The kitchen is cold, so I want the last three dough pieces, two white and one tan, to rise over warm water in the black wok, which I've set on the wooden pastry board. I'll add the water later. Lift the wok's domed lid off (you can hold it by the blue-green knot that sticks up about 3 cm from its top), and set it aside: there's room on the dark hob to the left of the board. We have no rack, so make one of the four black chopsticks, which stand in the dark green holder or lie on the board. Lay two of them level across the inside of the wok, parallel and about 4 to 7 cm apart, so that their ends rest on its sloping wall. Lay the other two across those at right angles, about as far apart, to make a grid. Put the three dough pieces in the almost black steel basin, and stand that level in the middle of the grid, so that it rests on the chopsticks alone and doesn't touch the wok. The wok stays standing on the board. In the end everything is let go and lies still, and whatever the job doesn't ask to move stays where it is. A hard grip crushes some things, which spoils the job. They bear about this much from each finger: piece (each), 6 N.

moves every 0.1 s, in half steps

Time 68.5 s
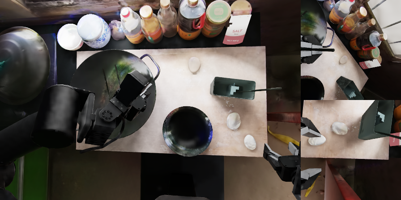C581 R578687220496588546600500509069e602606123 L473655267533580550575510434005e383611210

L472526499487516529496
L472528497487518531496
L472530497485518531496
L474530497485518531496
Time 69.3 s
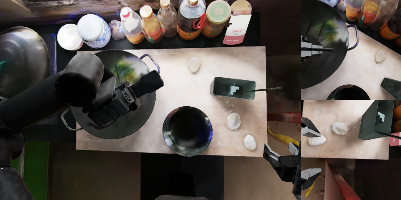C581 R578687220496588546600500509069e602606123 L460669263502597523548520414005e394604230

L466526498487518533496
L468528497487518533496
L468532495485520533496
L470544497487518529496
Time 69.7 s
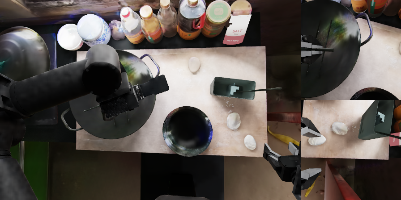C581 R578687220496588546600500509069e602606123 L453676262483598514532519407005e402597239

L472554501489514527496
L483546494490510519496
L492548497495506508496
L496558500
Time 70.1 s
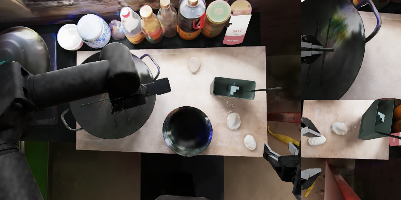C581 R578687220496588546600500509069e602606123 L450687263473596512524519405005e409596243

L499560488e514512503
L501550486e517496510
L496526498500504504496
L500522498
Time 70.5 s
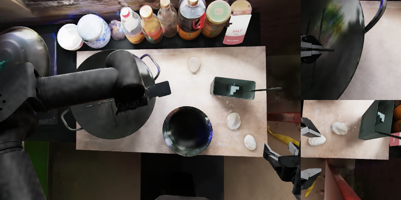C581 R578687220496588546600500509069e602606123 L450695262473596511524518405005e411598244

L502524498
L501524494e515484512
L499520494e517474514
L494512501
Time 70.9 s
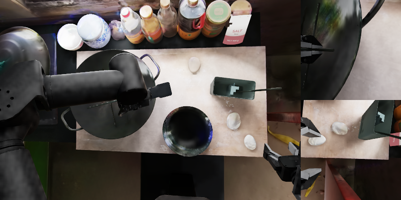C581 R578687220496588546600500509069e602606123 L450700261473596510524517404005e413596245

L498510502
L500512498
L500514496e513486509
L501514494e515482512
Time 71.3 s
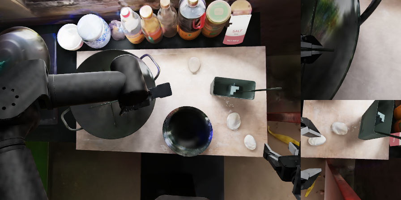C581 R578687220496588546600500509069e602606123 L450703261473596510524517404005e415596246

L496502502
hold
hold
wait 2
L500506498
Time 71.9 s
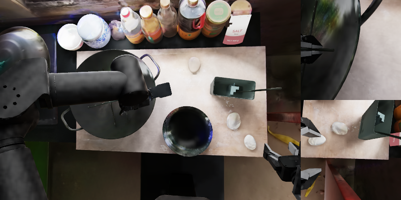C581 R578687220496588546600500509069e602606123 L450703262472596510524517404005e415594247

L500510498
L500510498
L498512496
L498512496e508496505
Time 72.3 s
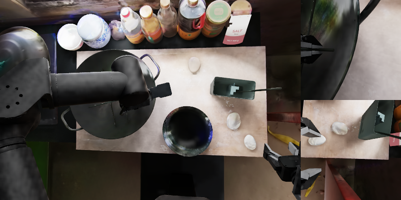C581 R578687220496588546600500509069e602606123 L450705262473596510524517404005e416595247

L498512496e510494505
L498506502
L498502502502500500516
L500502502500500500516
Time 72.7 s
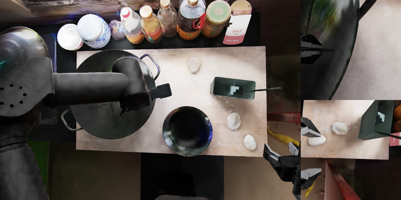C581 R578687220496588546600500509069e602606123 L450706261473596510524517404012e417594247

L500502500500500500512
hold
hold
hold
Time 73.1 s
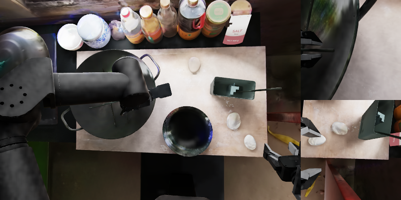C581 R578687220496588546600500509069e602606123 L450706262473596511524517404019e417594247

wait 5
L502474496
L505450492
L510416499
L512394501
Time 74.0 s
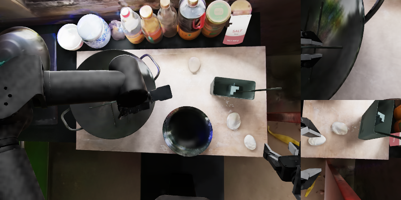C581 R578687220496588546600500509069e602606123 L451694258472596509524516404019e415588247

L526388505505502490500
L538392506506502484500
L552416507507504475500e468442483
L563442511509508467500e460464478
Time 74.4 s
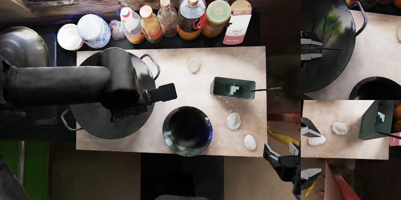C581 R578687220496588546600500509069e602606123 L460676258486598512524515404019e409577245

L564460507510508463500
L564470505508506463500
L562476500506506464500
L565478497506506464500
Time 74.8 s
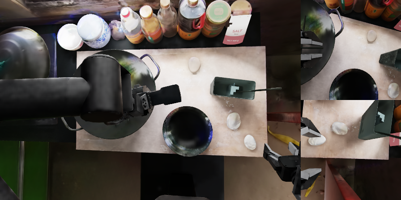C581 R578687220496588546600500509069e602606123 L474670259514597518523515404019e400577240

L565478497506506462500
L562478498504506464500
L561478496504506464500
L562478498506506464500e469538473
